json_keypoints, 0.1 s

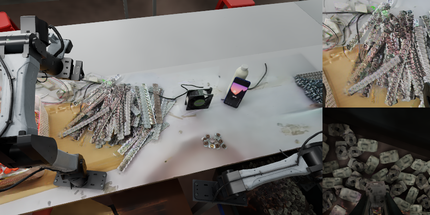R 135 -720 -169, 15 -20 -97, -81 -59 0, 16. L 280 321 323, 49 0 -87, 0 -100 0, 98. Camera -192 -39 842, 57 3 -82, 8 -100 3
{"right": {"points": [116.8, -696.0, -52.4, 149.2, -709.5, -168.6, 119.9, -731.1, -168.5]}, "left": {"points": [221.1, 320.8, 427.4, 280.3, 261.7, 323.0, 280.5, 379.9, 323.1]}}

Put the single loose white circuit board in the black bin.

{"right": {"points": [120.1, -700.6, -84.1, 151.8, -718.3, -199.4, 126.9, -735.7, -199.6]}}
